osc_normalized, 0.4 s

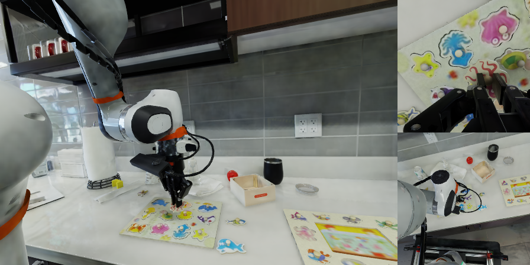R 385 -11 81, 9 4 -99, 24 97 6, 13. Camera -8 -313 352, 88 46 -11, 46 -89 -7

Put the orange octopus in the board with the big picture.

[0.091, -0.363, 0.000, 0.008, -0.019, -0.079, 1.00]
